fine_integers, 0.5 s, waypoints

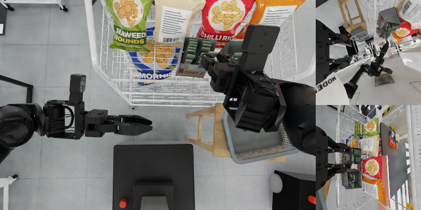R 498 -176 195, 67 1 -74, -5 -100 -5, 28. L 298 17 194, -8 -100 -5, -33 -2 94, 42. Camera 300 6 697, 11 -3 -99, -2 -100 3
49783,-17649,19474,-28996,955,-11215,2842,29810,1689,19355,15916,-3363,1989,4216

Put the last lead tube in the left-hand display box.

49907,-17690,19305,-29078,235,-11751,1726,29180,2278,19445,15340,-2912,1455,4341
